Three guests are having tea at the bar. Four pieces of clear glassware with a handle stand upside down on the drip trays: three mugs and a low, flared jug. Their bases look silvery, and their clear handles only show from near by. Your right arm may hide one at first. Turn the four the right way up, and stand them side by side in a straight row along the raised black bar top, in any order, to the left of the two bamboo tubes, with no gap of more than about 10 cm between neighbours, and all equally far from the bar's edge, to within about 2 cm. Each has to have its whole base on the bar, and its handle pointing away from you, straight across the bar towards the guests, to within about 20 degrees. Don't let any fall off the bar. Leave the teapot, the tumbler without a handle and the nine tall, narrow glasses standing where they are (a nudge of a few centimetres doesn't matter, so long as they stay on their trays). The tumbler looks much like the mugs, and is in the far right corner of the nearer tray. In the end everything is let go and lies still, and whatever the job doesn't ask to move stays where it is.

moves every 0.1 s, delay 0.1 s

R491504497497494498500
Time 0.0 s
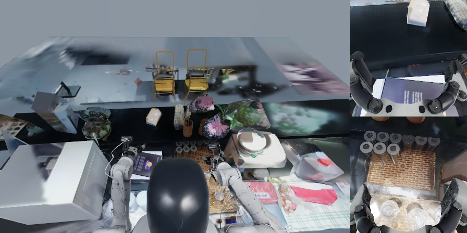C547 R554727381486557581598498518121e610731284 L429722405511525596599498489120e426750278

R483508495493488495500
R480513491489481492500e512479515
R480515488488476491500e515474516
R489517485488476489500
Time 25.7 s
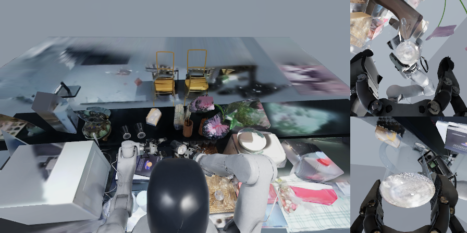C547 R502724391438540567446540426082e567633314 L484726394597515519503415553099e426735307

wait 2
L512502500
L523504501
L534505502
L537506504e510497505
L531504504e504496505
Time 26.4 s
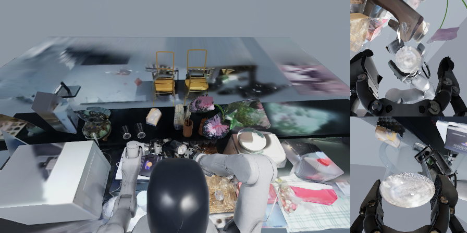C547 R502724391438540567446540426082e567633314 L496727396597513520501415553099e430735308

L522505502
L512502502500501501460
L507500500500501501460
L502500500500500501460
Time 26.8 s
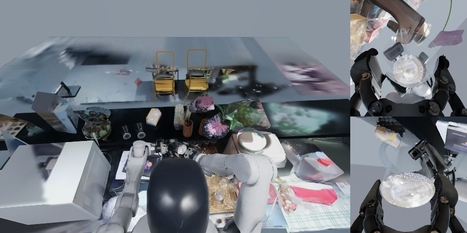C547 R502724391438541567446540426082e567633314 L501729397597515519503415553075e432734309

L502500499500500501460
R501499500500500500522 L502501499500500501460
R501499500500500500522 L502501499500500500460
R512493488500500500519 L492501506504500505490e484493506
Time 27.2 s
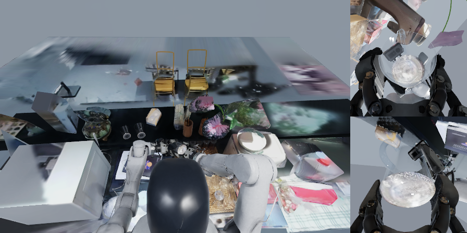C547 R502723391438540567446540426099e568632312 L501729397597516519503415553075e430733310

R523488477499501500505 L482500514508499510490e476486512
R539493474491511501500 L473500522514498518490
R549500475483520502500 L473497523518498522490
R549506475480524503500 L472493523520498524490
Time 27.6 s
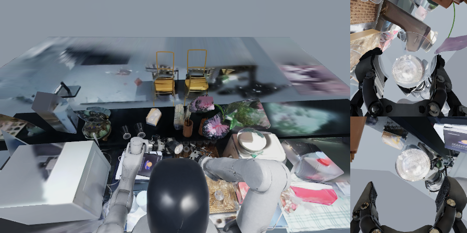C547 R516722382447548570435530430103e574626303 L492731404591533526522410538075e422728313

R544509475480525503500 L473493522521498524490
R539513473480524503500 L475493521521498524490
R537515472480524503500 L476494521520498524490
R535518471480524503500 L477494521520498524490
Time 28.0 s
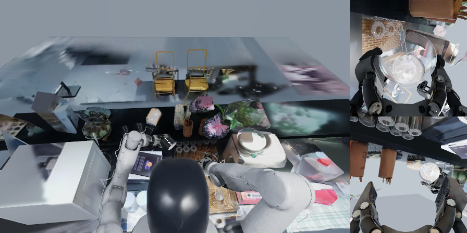C547 R534727372472568568412509454103e580622291 L480730414574553541552416514075e415722316

R533519470480524504500 L477494522520497524490
R531521468480525504479 L478495522520498524490
R529522467479525503479 L479495522520498524490
R526524464479524503487 L479496522520498524490
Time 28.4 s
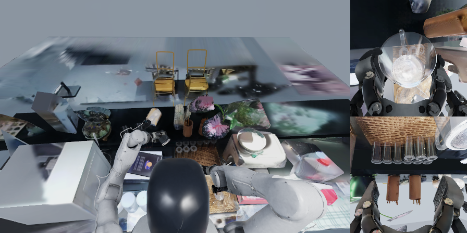C547 R547736359491586551401496489085e583621286 L469729423551561560579438496075e410717317

R526524465480524504500 L481497522520498523490
R525526462479524504500 L482499523520498523490
R524528461479524503500 L483500524520498524490
R521528462480523503500 L486502523518498522490
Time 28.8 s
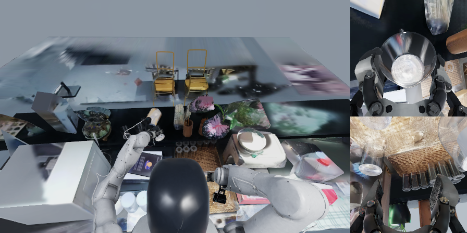C547 R558745345501597526404494526083e584623288 L461728433528555579595472486075e407715317

R519528462481522503500 L489503522516499520490
R514523468485518503500 L492504518512499516490
R510519474488513503500 L496503514509499511490
R505510485493507502500 L500499507505500505490
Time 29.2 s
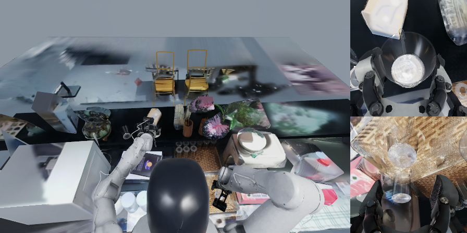C547 R565754333501600504414499551083e586625293 L456730441514544588599497486075e408715318

R501504494497502501500 L501498502
R499501497 L501496501
R499502497 L501496501
R499501497 L501496501
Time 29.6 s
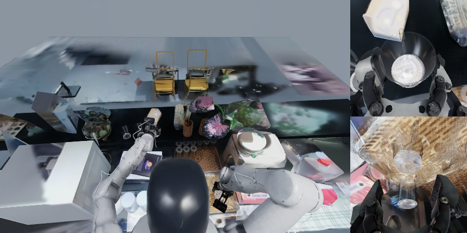C547 R565755332501600502415500553083e587626294 L456731441514544589599498485075e408715318

R499501497 L501496501
R499501497 L501496501
R499501497 L501497501
R499501498
R499501498
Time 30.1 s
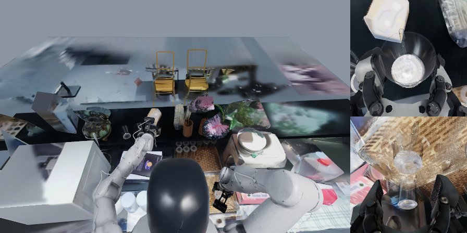C547 R565755332501600502415500553083e587627295 L456730441514544589599499485075e408715318

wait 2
R499512499 L501504500
R499523499 L501508499
R499532498 L501513499
R499536498 L500514499
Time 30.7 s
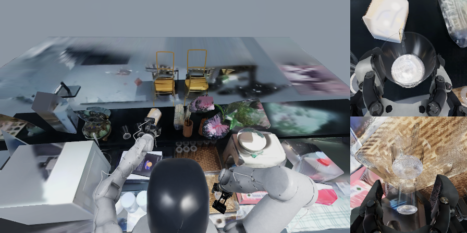C547 R565763333501600503415499552083e587630300 L457732442514543589599499485075e408715318

R499530497 L500511499
R500522497 L500509499
R500512499500501500460 L500507499500500500519
R500505499500500500460 L500505499500500500519
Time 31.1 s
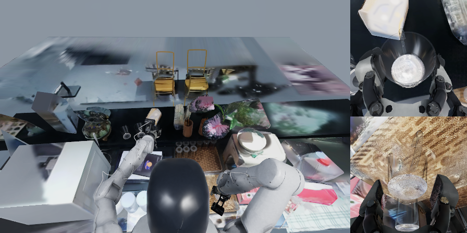C547 R565772332501600502415500553071e588636309 L457735441514543589599499485077e409717317

R499502499499500500460 L500504499500500500516
R499501499499500500460 L500504499
R499486503501499500460 L499501491
R499471506502498499460 L498497484
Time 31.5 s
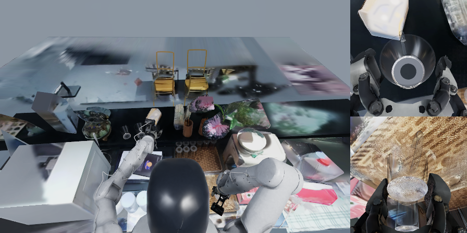C547 R565771332501600501415500553062e587635308 L457734440514542590599499485093e407717316

R495466528511491495490 L494493476
R490469546519485492490 L493489471
R485472550522482491490 L501487474494500495500
R483475547522481491490 L509486478488500490500
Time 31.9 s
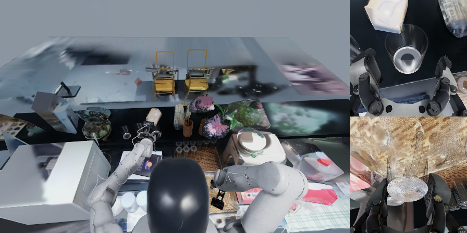C547 R561758347508597524407499537062e582629303 L457730430515545588599496485093e403717313

R481477544522481490490e485496504 L513483485487500487500
R480478542522481490490e485499508 L514483491487501486500
R477481539521480491490 L516486492486501486500
R477481538522481490490 L515487493486500486500
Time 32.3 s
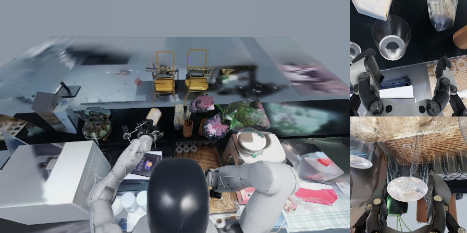C547 R553749365509582557401504509062e575628305 L463724425527558577596474487093e404714316

R476481536522481490490 L516487494486500486500
R475482534521481490490 L515487494486500486500
R475481533521481490490 L515486494486500486517
R474481532522481490490 L515487494485500486517e516493511
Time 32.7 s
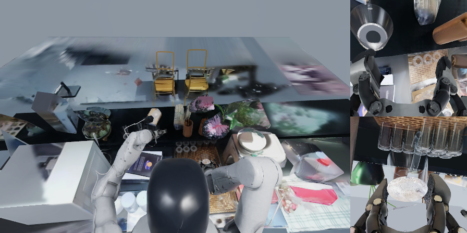C547 R543740380499557582403519485062e565631312 L470719422540566564588453494099e409711321

R474481531522481490490 L515488494485500486510e516492510
R473482530522481490490 L516488494485501485500
R472481529522482489490 L515488494486501486500
R471481528522482489490 L515487494485500486500
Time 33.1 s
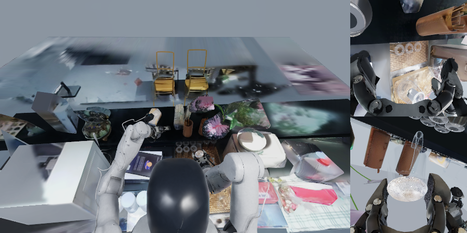C547 R531731392480529594414540470062e556637319 L477714419554568549577436504109e415707325

R469480527522481490490 L515487493485500486500
R470480526522481490490 L514487494485500486500
R469479524523481490490e496522515 L513488494486501487500e503487505
R468479523523481490490e501522515 L512489494487501487500e500487504
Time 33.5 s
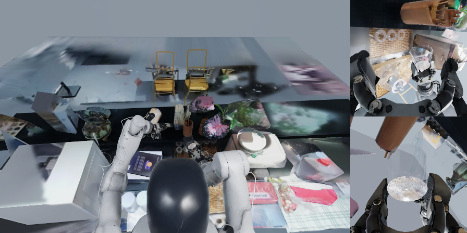C547 R517722402455502589432563464062e550646325 L485709416569564534562423518109e419703327

R470480522521483491490 L506493495489499491500
R471480520521484491490 L504495496491499493500
R474484515517486493490e502516509 L506494495493501493500
R480488512513490495490e508513507 L505495496494501494500
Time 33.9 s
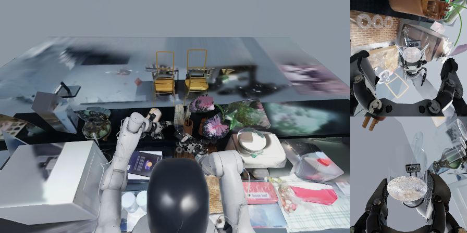C547 R505715409434485574449580470062e549653329 L487706414576559527553420528109e419699329

R492492508507496498490 L502498497496500497500e496495500
R497497503 Le494496500
L497503500
L499502500
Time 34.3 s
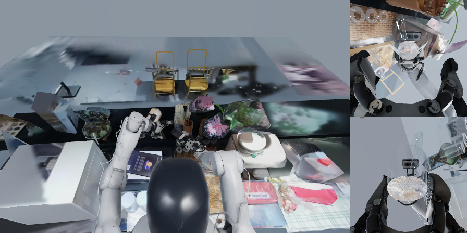C547 R503713411431482570451583473062e550655331 L488705413578558525551419530109e419698329

L499502500
L499502499
L499502499
L499502499
L499502499
L499502499
L499502499
L499502499
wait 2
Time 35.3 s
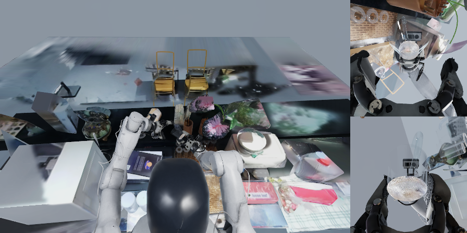C547 R503713411431482570451583473062e550656331 L488705413578558525551419530109e419698329

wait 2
L509507502
L519513504
L528519505
Re512500501 L529521507
